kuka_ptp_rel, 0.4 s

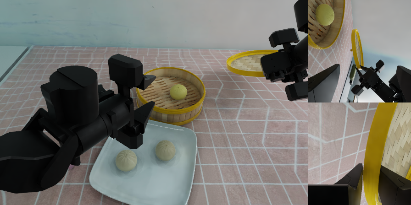R joints 2 105 83 -35 10 -98, 469 -323 138, 54 -16 -82, 84 16 52, 11. L joints -38 78 29 39 1 -97, 320 50 191, 76 -62 -16, 21 0 98, 61. Camera -4 53 475, 72 -2 -70, -1 -100 3

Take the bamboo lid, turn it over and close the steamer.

R: GRIP(0.0)
L: PTP_REL {A1 1.42, A2 8.96, A3 -3.79, A4 26.85, A5 -0.55, A6 -20.74}
L: GRIP(62.0)
